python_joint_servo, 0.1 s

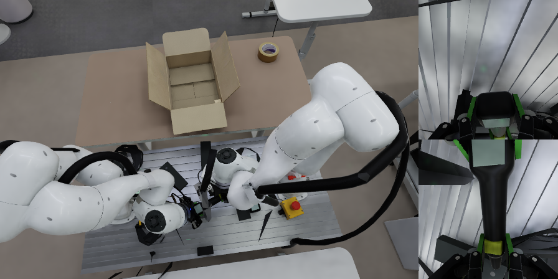R joints 56 -6 54 -164 50 161 -47, -100 -66 -77, -21 5 -98, 92 36 -18, 32. L joints -32 -23 -96 -167 0 178 120, -148 51 -76, 19 -34 -92, 93 37 6, 53. Camera -304 -8 977, 43 -3 -90, -11 -99 -2
right.servo_j([0.975, -0.111, 0.947, -2.868, 0.868, 2.803, -0.822])
right.gripper.move(0.032)
left.servo_j([-0.562, -0.400, -1.681, -2.918, 0.009, 3.104, 2.101])
left.gripper.move(0.053)

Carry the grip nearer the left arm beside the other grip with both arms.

right.servo_j([0.993, -0.057, 0.961, -2.877, 0.937, 2.887, -0.836])
right.gripper.move(0.000)
left.servo_j([-0.430, -0.376, -1.786, -2.914, 0.048, 3.146, 2.128])
left.gripper.move(0.013)
